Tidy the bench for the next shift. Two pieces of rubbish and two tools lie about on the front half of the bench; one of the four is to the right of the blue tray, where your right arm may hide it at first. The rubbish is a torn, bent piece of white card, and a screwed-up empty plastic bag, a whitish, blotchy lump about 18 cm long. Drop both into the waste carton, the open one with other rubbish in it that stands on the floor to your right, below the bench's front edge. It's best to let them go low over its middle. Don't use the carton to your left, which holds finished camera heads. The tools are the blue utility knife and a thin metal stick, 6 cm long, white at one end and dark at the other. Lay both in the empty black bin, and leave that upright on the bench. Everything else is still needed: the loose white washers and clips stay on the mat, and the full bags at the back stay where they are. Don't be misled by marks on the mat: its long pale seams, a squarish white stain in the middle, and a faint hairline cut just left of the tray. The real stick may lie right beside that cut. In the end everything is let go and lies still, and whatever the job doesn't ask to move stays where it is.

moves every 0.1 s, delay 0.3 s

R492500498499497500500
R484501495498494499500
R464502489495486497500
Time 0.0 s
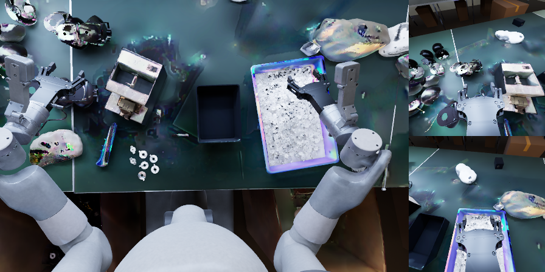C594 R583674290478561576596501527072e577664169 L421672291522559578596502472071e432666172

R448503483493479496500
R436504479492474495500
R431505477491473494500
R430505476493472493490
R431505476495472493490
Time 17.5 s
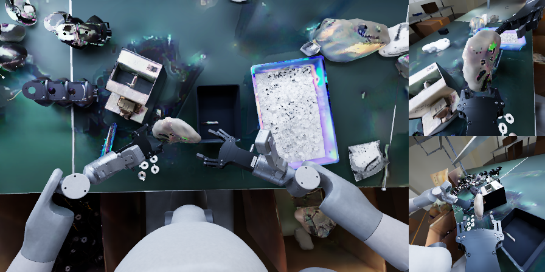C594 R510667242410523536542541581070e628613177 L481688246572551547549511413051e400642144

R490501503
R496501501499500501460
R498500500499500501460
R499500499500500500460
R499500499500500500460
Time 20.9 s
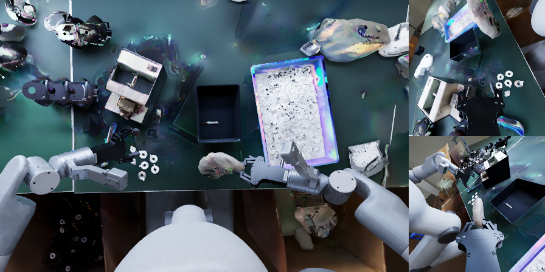C594 R537676222410542513535550579020e629586175 L463690240568569523486543411070e384626156

R569513465495493483490e487465508 L478509498512530520500
R570515464495492483490 L477508497511530520495
R570514467496492483490 L477506497510530520495
R569517470497493483490 L477504497509531520494
R569519470497493483490 L477503497509532519500e496491516
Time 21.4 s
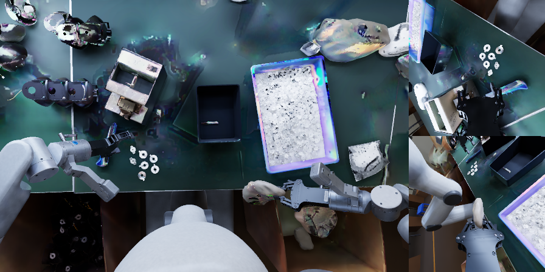C594 R566681204421561497536551579020e624567176 L453696239550586509433545441070e381624167

R566527471497493483490e503505496 L477503497508532519500e495488515
R563533473498493483490e507514495 L475503496507532520500
R556539478499494485490 L479508497506528516500
R555543477499494485490 L483514497505524513500
R552548476498494486490 L492516495501514508500e499498505
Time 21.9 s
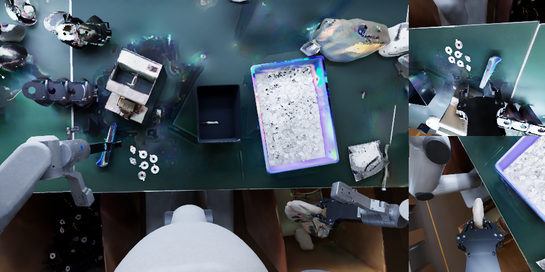C594 R600691186443580481538545581020e622562177 L440698238519598505402520495064e380622174

R550550476498495487490 L500514495499505503500e498495508
R546553478499495487490 L497507500
R544555477499495488490 L498503499
R527556485499497493490 L498501498
R512557493499499496490 L499501498e497490504
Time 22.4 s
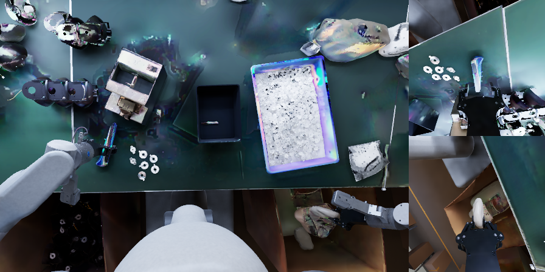C594 R631716174471592474539536585020e628579176 L433704237502600509404499529064e380621177

R502543500 Le496489505
R499528503 L498500500
R501513505501500500530
R500505505501500500530
R502501504501500500525
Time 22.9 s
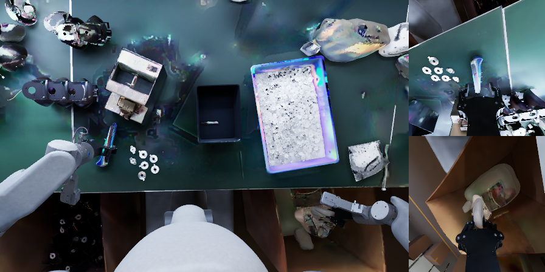C594 R640740167482594471539534586020e630601173 L432705237501600508404499529064e379619179

R503500504501500500508
R502500504
R502500504
R502500502
hold
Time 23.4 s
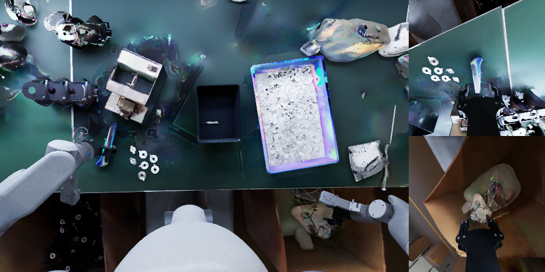C594 R640742168481594471538534586049e629604173 L432705237501600508404499529064e379619179

hold
R500488501
R500475501
R503454498
R504441496 Le498493503
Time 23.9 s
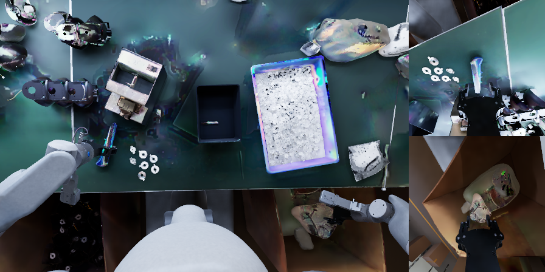C594 R640741168481594472538534586049e629602173 L432705237501600508404499529064e379619179

R506447496 Le498492504
R506460496
R502479497
R502492497
R500499497
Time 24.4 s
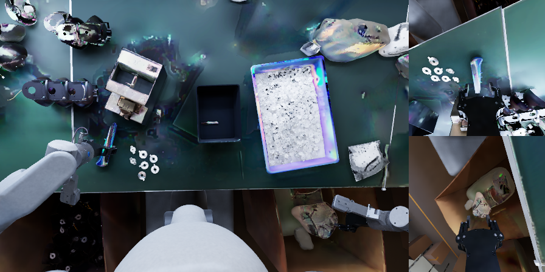C594 R640720169481594473538533586049e629583176 L432705237501600508404499529064e378617180

R501499497
R501499498
R501499498
R501499498
hold
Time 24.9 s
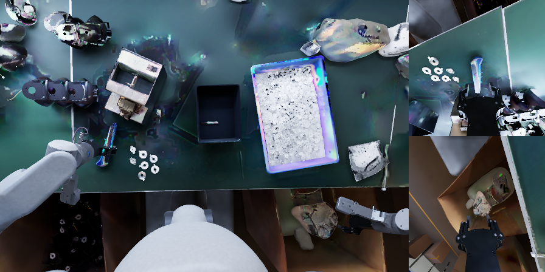C594 R640717169481594472538533586049e628579177 L432705237501600508404499529064e378617180

hold
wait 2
L501506500
L502512499
L504519497
L504523497
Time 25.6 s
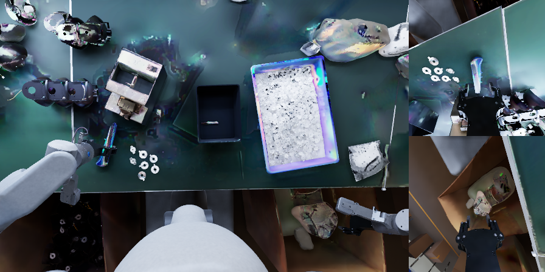C594 R641717169481594472538533586049e628579177 L432705237501600509404499529064e379617180

L503522497
L501519498
L500513499e501501504
L501509499e500498505
L499504501500499500460
